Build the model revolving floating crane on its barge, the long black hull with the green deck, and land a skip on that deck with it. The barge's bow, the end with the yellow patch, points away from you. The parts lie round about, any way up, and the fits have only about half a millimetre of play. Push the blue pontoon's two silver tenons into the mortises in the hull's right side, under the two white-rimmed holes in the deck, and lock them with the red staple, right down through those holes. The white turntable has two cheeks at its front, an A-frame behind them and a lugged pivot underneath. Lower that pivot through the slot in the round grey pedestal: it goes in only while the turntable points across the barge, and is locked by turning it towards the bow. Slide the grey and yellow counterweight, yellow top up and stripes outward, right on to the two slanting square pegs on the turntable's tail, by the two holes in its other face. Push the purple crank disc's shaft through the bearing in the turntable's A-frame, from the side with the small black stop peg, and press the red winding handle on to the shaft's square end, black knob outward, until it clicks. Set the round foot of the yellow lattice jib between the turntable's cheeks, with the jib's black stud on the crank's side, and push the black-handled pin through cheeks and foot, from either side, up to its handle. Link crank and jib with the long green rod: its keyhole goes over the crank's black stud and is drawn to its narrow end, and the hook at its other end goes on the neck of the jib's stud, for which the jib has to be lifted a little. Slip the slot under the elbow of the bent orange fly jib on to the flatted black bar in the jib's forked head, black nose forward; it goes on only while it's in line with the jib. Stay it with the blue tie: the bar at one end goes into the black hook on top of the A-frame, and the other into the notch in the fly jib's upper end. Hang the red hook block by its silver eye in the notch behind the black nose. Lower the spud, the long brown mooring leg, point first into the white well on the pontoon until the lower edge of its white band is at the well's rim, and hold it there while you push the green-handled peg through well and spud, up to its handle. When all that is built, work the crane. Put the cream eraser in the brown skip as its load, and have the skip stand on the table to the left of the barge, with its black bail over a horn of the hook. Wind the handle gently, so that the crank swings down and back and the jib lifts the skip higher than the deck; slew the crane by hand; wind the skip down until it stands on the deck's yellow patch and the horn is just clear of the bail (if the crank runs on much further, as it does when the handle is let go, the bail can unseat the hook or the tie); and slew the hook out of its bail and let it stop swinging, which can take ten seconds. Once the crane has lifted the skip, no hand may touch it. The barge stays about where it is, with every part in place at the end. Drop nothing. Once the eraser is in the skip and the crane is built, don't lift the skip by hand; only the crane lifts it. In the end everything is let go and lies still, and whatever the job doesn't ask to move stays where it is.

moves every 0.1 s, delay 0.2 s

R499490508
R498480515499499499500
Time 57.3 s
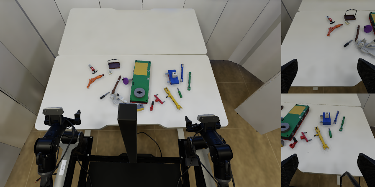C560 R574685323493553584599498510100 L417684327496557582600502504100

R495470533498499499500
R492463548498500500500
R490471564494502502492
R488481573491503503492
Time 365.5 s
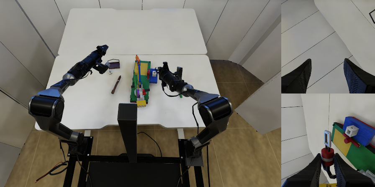C560 R534696404475548584508587452020 L452671417536529589445583495055

R483485544530481476490 L491533508473475486514
R478485543530480477490 L497531505473476485510
R471486541530478479490 L507527502474478483514
R467488538530477481490 L515524500474479480510
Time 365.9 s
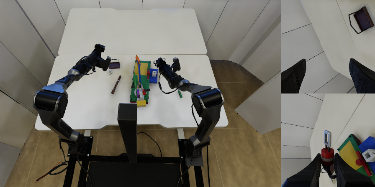C560 R531694418469532589541590482020 L446681421515550585463583458074

R462492533530475483490 L524521499475481477514
R460495529530474484490 L530519499476482475510
R458500523529472486490 L536517500477485472509
R457504518528471487490 L539516501478487470505
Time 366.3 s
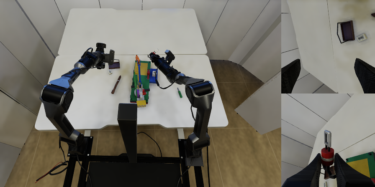C560 R521692431451515586559579519020 L450688422509569571494572431092

R459511511526469487490 L543514502480490469500
R460516506524468486490 L545512502481492468500
R465523500520469485490 L544509504482493468500
R469528496518470484490 L543507505483495467500
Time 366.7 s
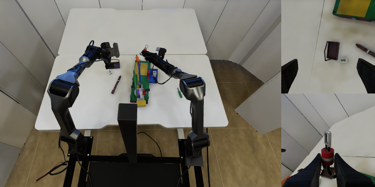C560 R507696439425503566557554562020 L464692423526580555529548417099

R477523484514475484490 L537505505485496471500
R483516475511479485490 L533504504487498474500
R491505470506486491490 L527505501489500480500
R496495470504491497490 L523505498491501485500
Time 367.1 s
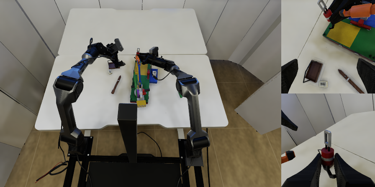C560 R499704438411510545546535582020 L475694424546577545546523414099

R499491478503495500490 L515504498494502491500
R499491486503496501490 L509503498497502496500
R498492493502497502490 L505501499
R498493495501498503490 L504501499
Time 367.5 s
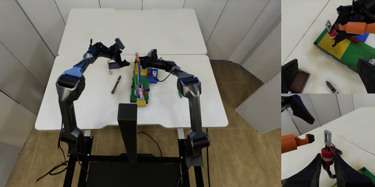C560 R498705431409515538541529586020 L481695424557572539550507414099

R497494495501498503490 L504501499
R497494495501498503490 L504501499
R498494497501498502490 L503501499
R499496498 L502501500
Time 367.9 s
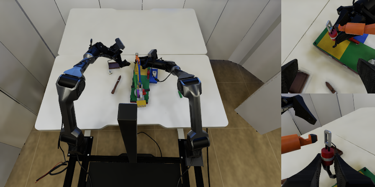C560 R498705430409515538540529587020 L481695424557572539550507413099

R500497499
hold
hold
hold
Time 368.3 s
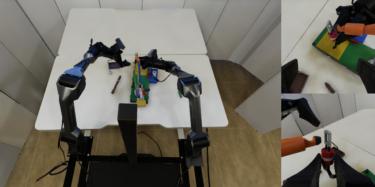C560 R498703430408513536539529588020 L481695424558572538549506413099

hold
R500500499501500499490
R500500497
R500500496
R500501496
R500501498
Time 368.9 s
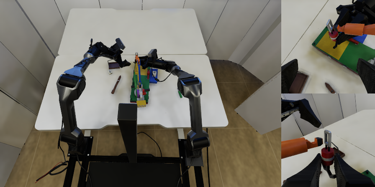C560 R498703429408513536539528588020 L481695424558572538549506413099

hold
hold
hold
hold
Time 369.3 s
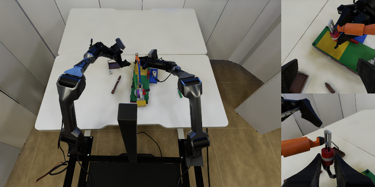C560 R498703429408513536539528588020 L481695424558572538549506413099

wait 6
R500501500
R499502500500500499490
R499501499
R499500498
hold
hold
R501502501
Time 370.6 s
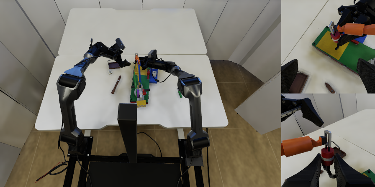C560 R497703428408513536538528588020 L481695424558572538549506413099

R501502501
R501502501
hold
R502501501
R503500500
R503500500
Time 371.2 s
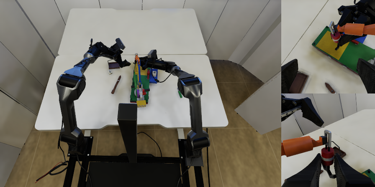C560 R497703428408514536539528588020 L481695424558572538549506413099

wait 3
R501499499
R501499498
R501499498
hold
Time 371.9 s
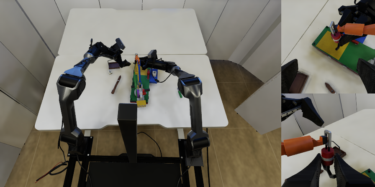C560 R497703428408514536539528588020 L481695424558572538549506413099

hold
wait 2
R500500498
R500499497501499500490
R500498495
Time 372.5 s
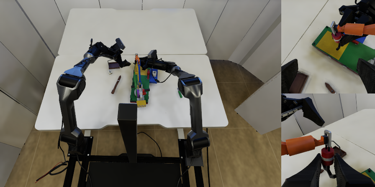C560 R498703427408514536539528588020 L481695424558572538549506413099

R499497494
R499497493
R498497493
R498497494
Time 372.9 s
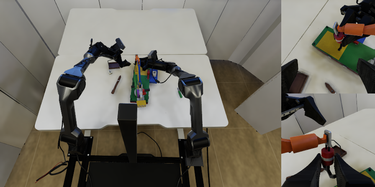C560 R498703426408515536539526588020 L481695424558572538549506413099

R499497495
R499497497
R498497498
R498497498
